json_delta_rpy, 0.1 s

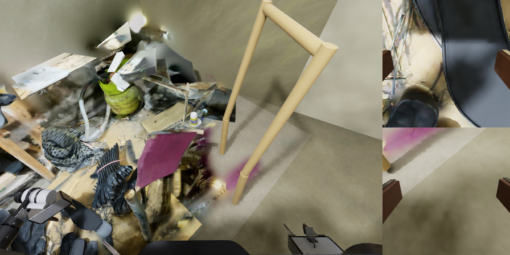R 319 -411 226, 73 -1 -68, -1 -100 0, 74. L 420 638 83, 7 3 -100, 65 -76 2, 74. Base. Camera 137 -1 1043, 66 0 -75, -1 -100 -1

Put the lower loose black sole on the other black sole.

{"left": {"position": {"x": -20.2, "y": -15.9, "z": 5.5}, "rotation": {"roll": 0.6, "pitch": -0.4, "yaw": -5.2}}, "base": {"forward": 0.1, "left": 0.0, "turn_left": 0.1}}
